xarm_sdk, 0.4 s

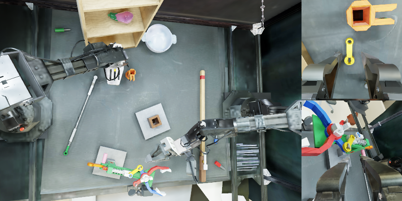R -165 27 161, -52 78 -35, 32 55 77, 18. L 175 132 26, 2 0 -100, -100 5 -2, 34. Camera -4 200 850, 6 -26 -96, -1 -97 26
right.set_servo_cartesian([-164.6, 27.0, 160.5, 114.2, -32.5, -159.8])
right.set_gripper_position(241)
left.set_servo_cartesian([175.3, 132.1, 26.3, -178.6, -0.1, -93.0])
left.set_gripper_position(458)

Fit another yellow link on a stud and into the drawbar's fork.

right.set_servo_cartesian([-164.6, 26.9, 160.3, 114.2, -32.5, -159.9])
right.set_gripper_position(238)
left.set_servo_cartesian([180.9, 129.8, 12.5, -178.2, -0.4, -92.4])
left.set_gripper_position(476)
